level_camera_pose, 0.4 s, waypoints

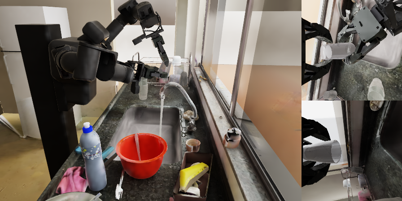R 88 302 1161, 79 19 58, -57 -14 81, 63. L 92 257 1156, 38 92 3, -11 2 99, 53. Camera 662, 0 38 92, 100 0 0
R522575540579519558443486581063 L523564539538592503489502599053

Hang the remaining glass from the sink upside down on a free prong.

R521575541578519559442486581033 L523564538538592502489502599033
